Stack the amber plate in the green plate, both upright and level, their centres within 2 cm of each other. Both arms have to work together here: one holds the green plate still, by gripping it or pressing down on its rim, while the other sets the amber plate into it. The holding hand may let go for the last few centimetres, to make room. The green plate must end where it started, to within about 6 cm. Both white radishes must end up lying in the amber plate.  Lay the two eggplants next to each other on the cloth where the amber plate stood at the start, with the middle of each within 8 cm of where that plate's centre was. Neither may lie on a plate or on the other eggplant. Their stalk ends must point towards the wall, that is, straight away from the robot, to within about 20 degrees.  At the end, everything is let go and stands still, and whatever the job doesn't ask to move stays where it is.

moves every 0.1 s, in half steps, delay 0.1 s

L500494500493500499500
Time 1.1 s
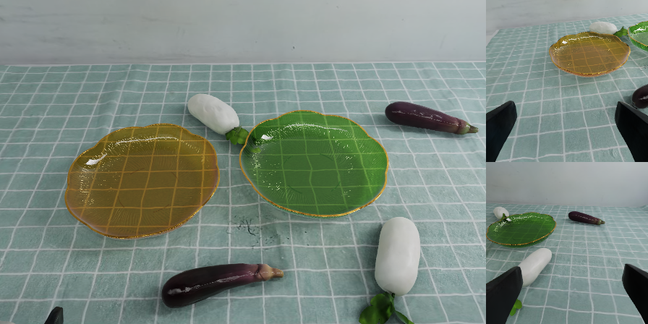C546 R579595296490526596599498510102 L440602294504540591599509492102

L500486500486498498500
R499488501493500499500 L502472507474498495489
R497476506486498498500 L505460513466498495489
R495456517474498495487 L513458521463504501485
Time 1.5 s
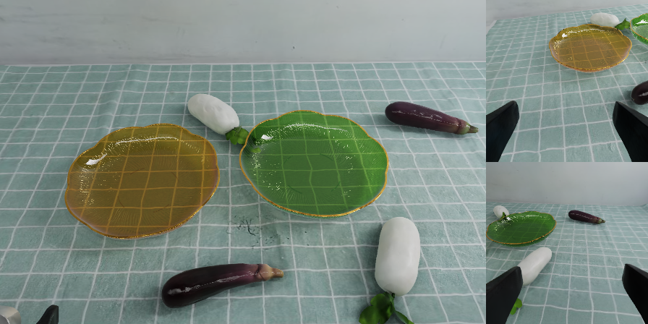C546 R579595296490530595599499511102 L440599294503552586599507492092

R492438529467496494487 L519462526462512508490
R487436546462496500483 L525470532464518515486
R482440557459498505489 L529476536465522519491
R486462544471500508495 L521484525478516515495
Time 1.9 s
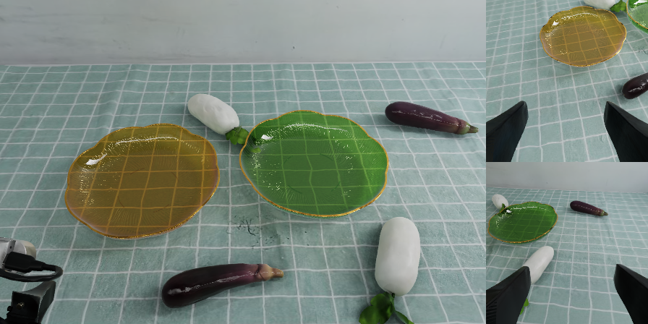C546 R578586301489546588599499512082 L443594298506567574598510483077

R485472551472500512490 L521488528481514515490
R483478561469500512490 L526490533479516516491
R485480557473500511494 L525490532481514515495
R484484564475500512489 L527490536482514516491
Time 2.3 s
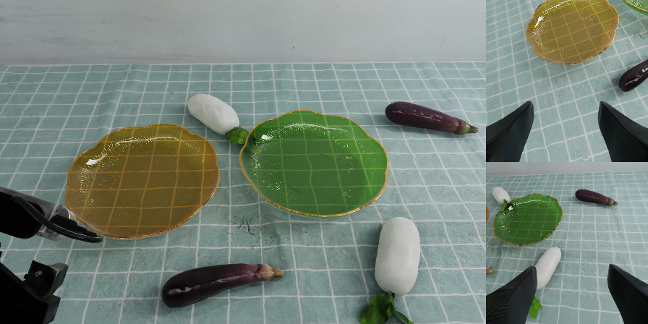C546 R575581310486560579599508512071 L447593302506576564594517471066

R484490573474500514490 L531494537481514518491
R485494574474500514495 L532496539482514516495
R485502577474498514490 L535500539484512517490
R485508580474498514490 L538504538484514520491
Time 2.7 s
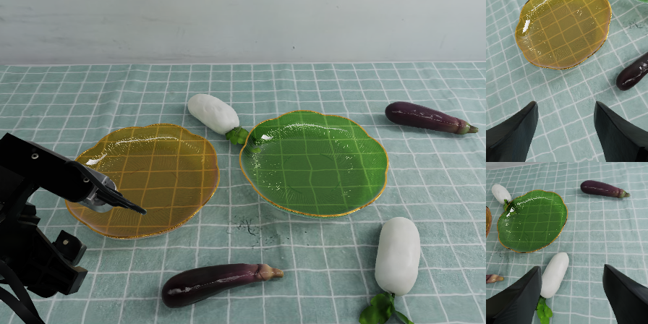C546 R573580321481570568598517510059 L451592308503583555589523461055

R485512582474498514495 L541504541484514520495
R485520582475498515489 L542508543485514522492
R487526581475498515490 L546510541487514523492
R488532580475498515495 L549514541487514523500
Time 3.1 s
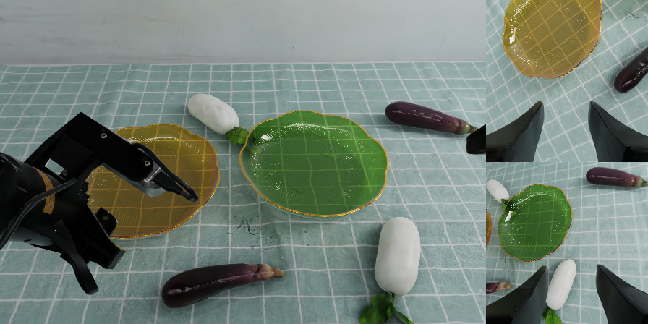C546 R570583335475579556596526507045 L458594315497588547582529450043

R488540577478498515495 L552518541488512524500
R489544572478498515495 L554522539491512524500
R489546572479498516500 L555524538491512524500
R491550568479498516500 L558526535492514526500
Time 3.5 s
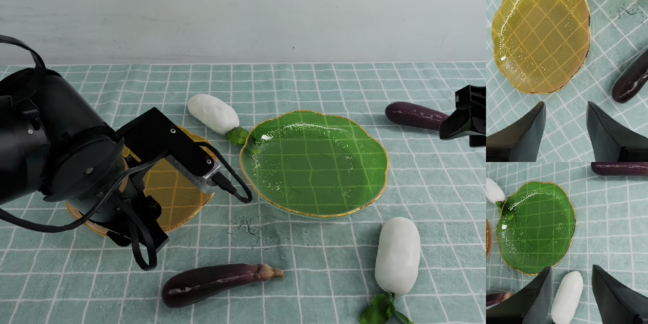C546 R568591347468584545594534502039 L467597321489591541572536441041

R492552561481496515500 L559528531494512524500
R493546551483496512500 L553526525496510521500
R494538541488496510500 L543522521496508519500
R495530531490498507500 L533520517496504516500
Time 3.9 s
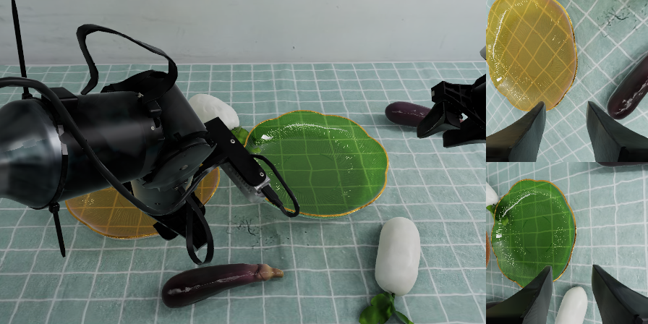C546 R567600357462586535591541499039 L476602326480590539562542434041

R496526524493496507500 L524520515496502513500
R499522518495496506500 L519518512496500510500
R499516516496496504500 L514516511499498507500
R499512513 L513512510499498507500
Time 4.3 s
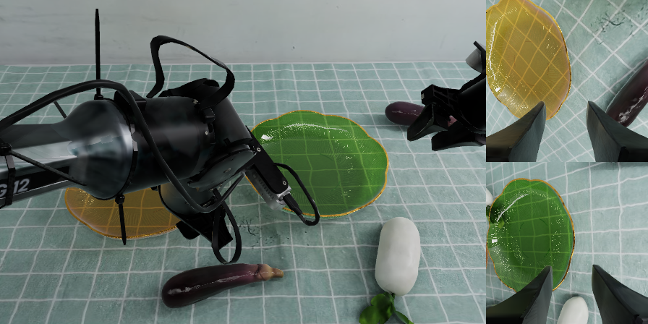C546 R566605361459586531590544498039 L480606328475589537557544431041

R499510513497498503500 L512512508499498507500
R499510510 L512510508497498506500
R499512510496498502500 L512510508
R500508508 L510508507499498504500
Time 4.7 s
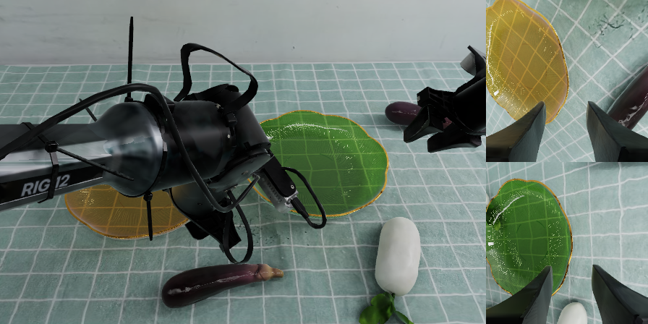C546 R566608363458586529589545497039 L482608330473589536556545430041

R499504507 L509504503
L504502501
hold
hold
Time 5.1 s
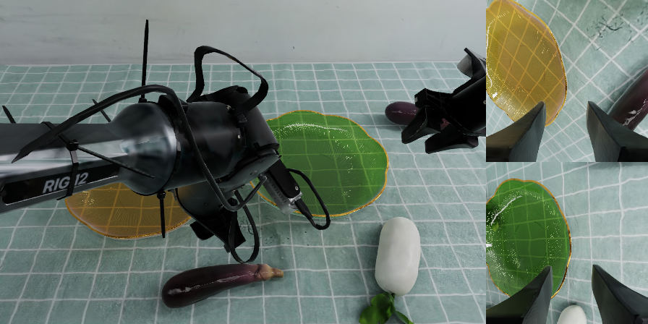C546 R566609363458586528589545497039 L482609330472589535555545430041

hold
hold
hold
hold
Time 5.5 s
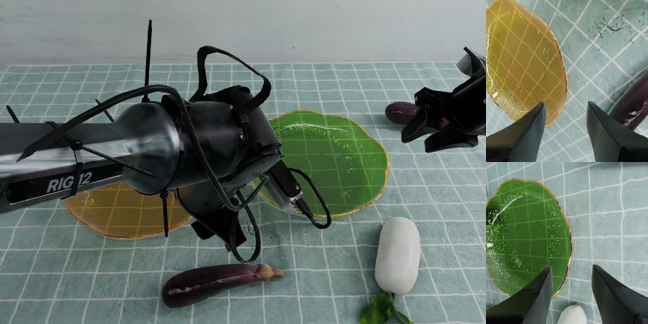C546 R566609364457586528589545497039 L483609330471589535555546431041

hold
hold
R495512506 L497514506
R488526510 L493528513
R474548519500500503495 L487552523500500500494
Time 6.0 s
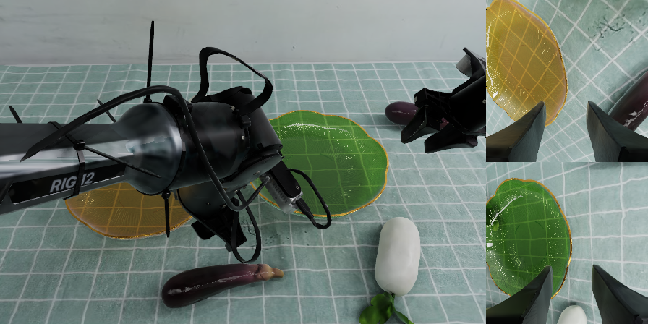C546 R566610363457586527589545497039 L483610330470589535555546431041

R463562528501500501495 L481570532501502499494
R468548525 L481560526
R472542523 L484552523
R474538525506498500500 L485550522
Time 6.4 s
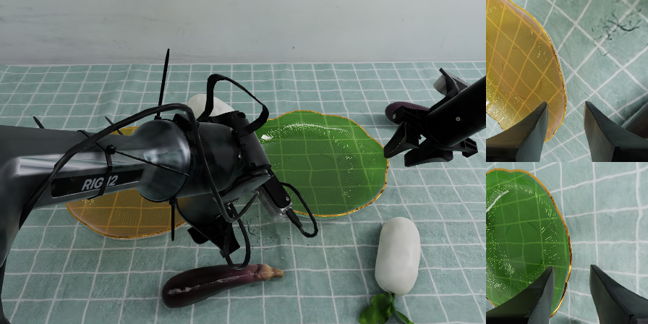C546 R561619365457587524589546496035 L480619334470588536555547430035

R481532523506500500500 L485544519
R482524519 L485536513
R489512514506500500491 L490522507499500499491
R493504513506500500491 L494514503499500499491
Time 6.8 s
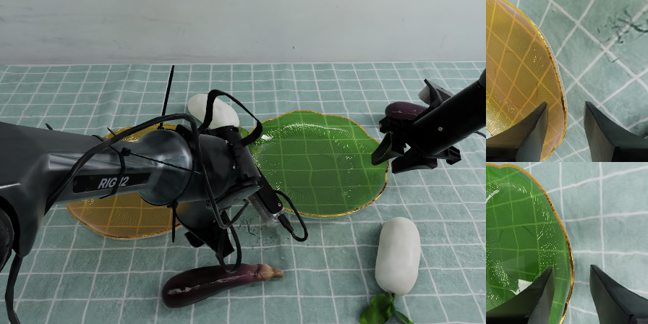C546 R558625367456587524589546496032 L479624337470588536555547430033

R496500510506500500470 L496510502500500500469
R497498509506500500473 L497508500501500499473
R499498507506498500488 L497508500500500497487
R499498507 L497508500
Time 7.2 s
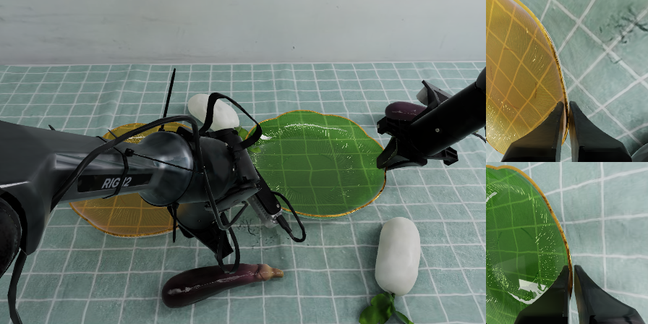C546 R558626368456586525589546496004 L478625337470588536555547431004

R499498507 L497506500
R499500504 L497508500
R499500504 L499498499
L500486500
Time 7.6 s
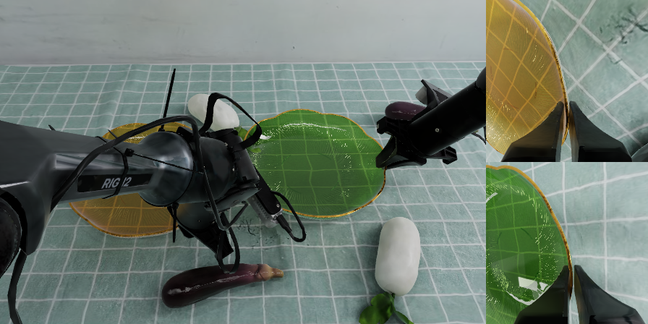C546 R558625368456586526589546498004 L478625337470588536555547431004

L501468499
L503454500
L506446500
L504450504
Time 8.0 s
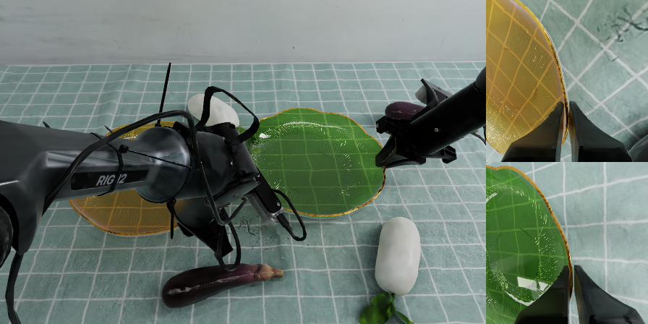C546 R558625369456586526589546498004 L479623337471589535554545429004

L503454503
L503458503
L503460503
L503460503
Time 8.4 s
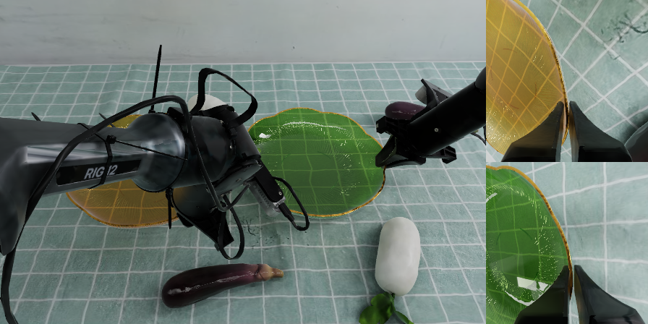C546 R558625369456586527589546498004 L479619337471589535555545430004

L503462503
L504462501
L504462501
L503468503
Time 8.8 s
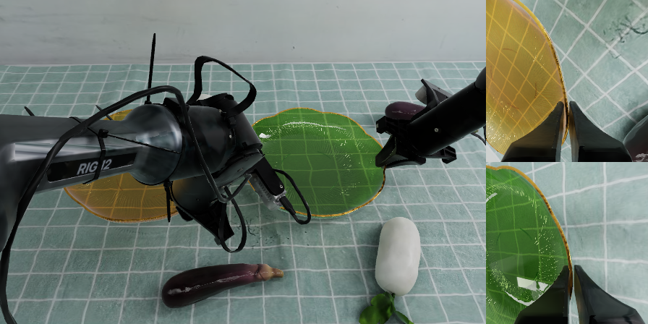C546 R558625369456586527589546498004 L479616337470589534555545430004

L503474503
L503478503
L503478503
L503478503
L503480503
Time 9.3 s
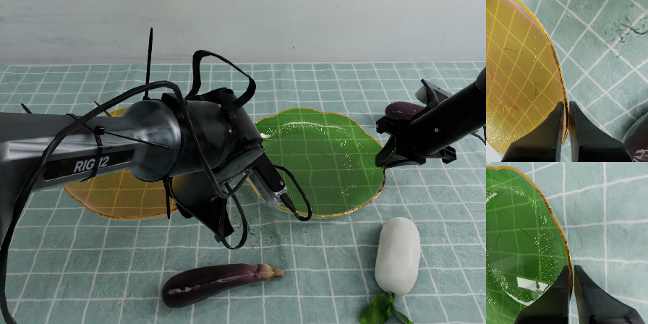C546 R558625369456586527589546498004 L479615337470589534555545430004

L503484503
L501490501
L500494500
hold
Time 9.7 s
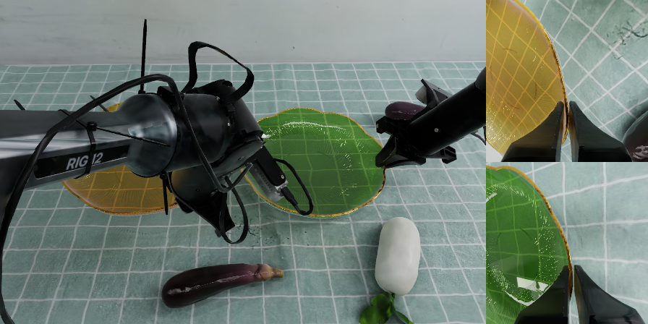C546 R558626369456586527589546498004 L479613338471589535555546430004

hold
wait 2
L524502501500504500497
L545504501500510500497
L571506501497524500497
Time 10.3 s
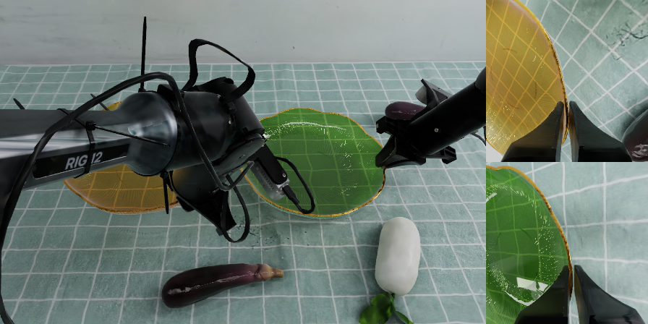C546 R558626369456586527589546498004 L481612338472589536555546430004

L582510500494536500497
L588510500494546500497
L592506502497548500497
L568506504499536499497
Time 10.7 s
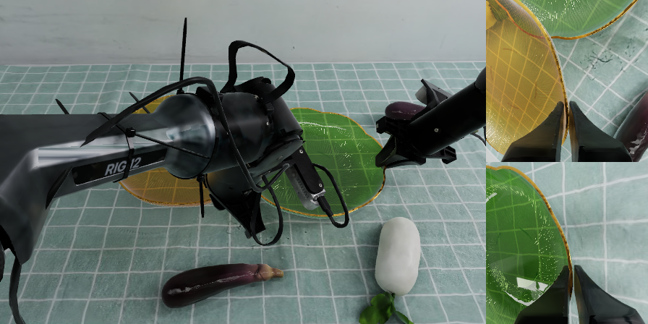C546 R558626369456586527589546498004 L493611338479590539541544420004

L572504505500536500497
L578502505501540499497
L564504505501532499497
L571508504501536499497
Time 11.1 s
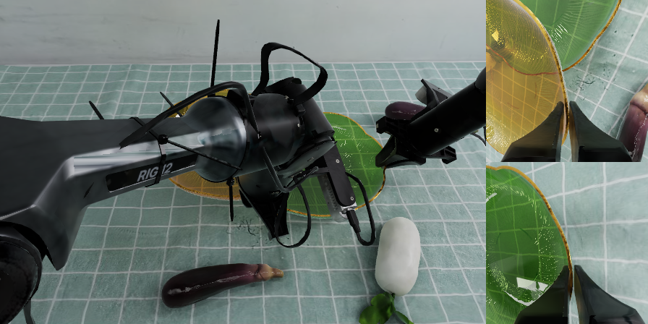C546 R558626369456586527589546498004 L504611338487590542523544413004

L581510505504540498497
L567512505504532498497
L568526504504530498497
L572540505504526498497
